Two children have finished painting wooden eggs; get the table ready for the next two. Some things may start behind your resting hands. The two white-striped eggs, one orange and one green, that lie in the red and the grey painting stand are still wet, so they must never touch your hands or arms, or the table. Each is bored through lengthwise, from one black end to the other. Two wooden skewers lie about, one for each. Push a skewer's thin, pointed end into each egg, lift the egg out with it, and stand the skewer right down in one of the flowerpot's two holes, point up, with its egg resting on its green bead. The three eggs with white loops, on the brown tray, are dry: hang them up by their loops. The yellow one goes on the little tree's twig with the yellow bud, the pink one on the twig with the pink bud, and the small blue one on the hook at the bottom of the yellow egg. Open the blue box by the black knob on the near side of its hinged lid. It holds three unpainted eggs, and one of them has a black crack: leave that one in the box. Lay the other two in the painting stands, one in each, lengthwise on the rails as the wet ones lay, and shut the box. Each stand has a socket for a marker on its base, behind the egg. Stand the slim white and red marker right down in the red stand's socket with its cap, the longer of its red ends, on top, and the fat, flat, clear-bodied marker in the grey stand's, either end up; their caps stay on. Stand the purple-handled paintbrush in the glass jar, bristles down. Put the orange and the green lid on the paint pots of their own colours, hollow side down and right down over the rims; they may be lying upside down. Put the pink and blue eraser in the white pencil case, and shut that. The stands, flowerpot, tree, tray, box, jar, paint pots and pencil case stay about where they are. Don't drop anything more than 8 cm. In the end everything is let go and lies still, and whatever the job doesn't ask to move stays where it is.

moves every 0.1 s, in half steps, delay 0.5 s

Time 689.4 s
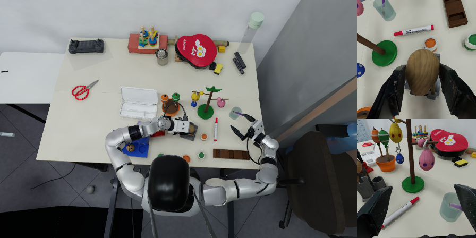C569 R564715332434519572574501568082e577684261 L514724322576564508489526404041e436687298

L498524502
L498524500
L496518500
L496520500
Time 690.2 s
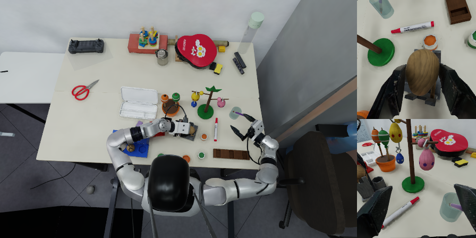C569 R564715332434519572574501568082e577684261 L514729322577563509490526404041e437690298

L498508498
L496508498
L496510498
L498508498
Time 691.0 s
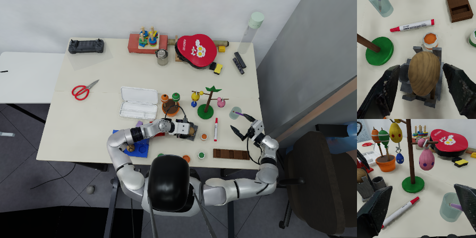C569 R564715332434519572574501568082e577684261 L514731322577563509490526404056e437692297

hold
L488484499
L476470498
L470456496
L473448494
L457464489501488490494
L439482482503474482494
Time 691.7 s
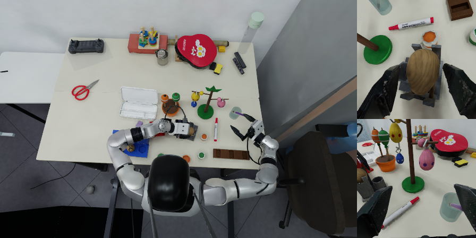C569 R564715332434519572574501568082e577684261 L514732322577563509490525404056e436691297

L434492479502466478490
L442490478504466476493
L449486484504464476491
L449486484502464478495
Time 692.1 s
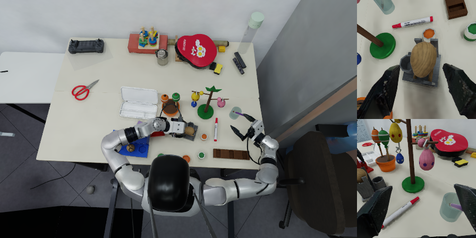C569 R564715332434519572574501568082e577684261 L508726322576564510491526404055e431688294

L451486486501462480493
L451488486501462480495
L449490486499460482500
L449492484497460482500
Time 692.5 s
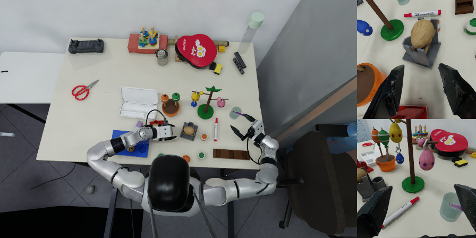C569 R564715332434519572574501568082e577684261 L495727319579556527515526405044e420687282

L449494482495458484500
L449494482495458484500
L446496480495458486500
L446498480495458486500
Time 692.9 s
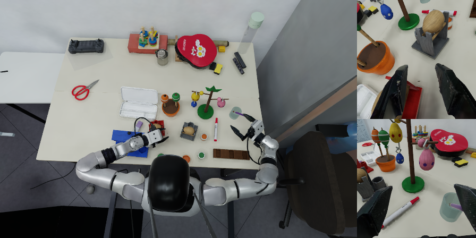C569 R564715332434519572574501568082e577684261 L485725317575547547539525411036e415682271

L444498480495458486500
L442498480495456486500
L440500480493456488500
L438502480493456488500
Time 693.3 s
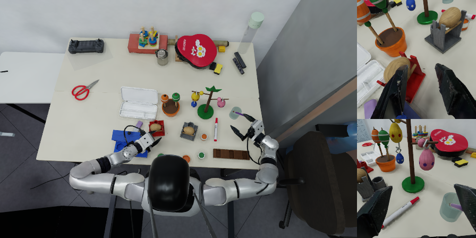C569 R564715332434519572574501568082e577684261 L475724315565542564562520424036e414676263

L436502481493456490500
L435504483493454490500
L435504485493456490500
L439506488495462490500
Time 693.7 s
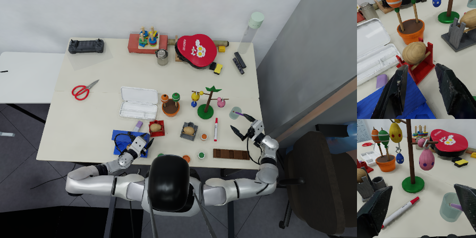C569 R564715332434519572574501568082e577684261 L464723313547538580582513445036e415670259

L447508490496470494500
L453512493496476494500
L462512495494480496500
L466514496494482496500
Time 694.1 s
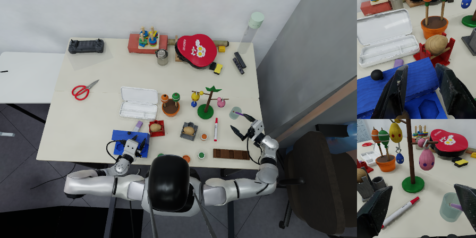C569 R564715332434519572574501568082e577684261 L455722312530536588593508465036e416668258

L470514494494484498500
L471514494494486496500
L471514494494486498500
L473514494494486498500
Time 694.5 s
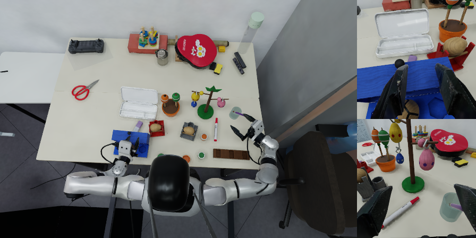C569 R564715332434519572574501568082e577684261 L447721313518534593598503480036e416669258

L475514494494488498500
L481512491494490498500
L487512491494494500500
L491512489492496501500
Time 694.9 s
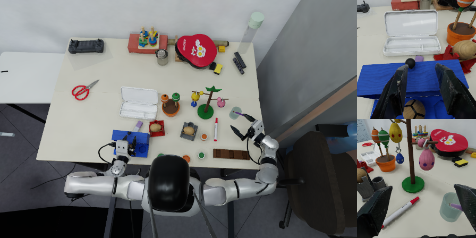C569 R564715332434519572574501568082e577684261 L444721313512533594599501487036e416669258

L491514489492498501500
L491514489492496501500
L493512488494496500500
L493510492494498502500
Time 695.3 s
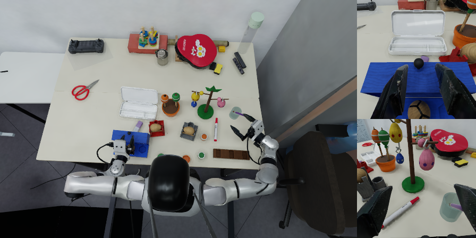C569 R564715332434519572574501568082e577684261 L441721314508533594600500491036e415670258

L498506494
L500504496
hold
hold
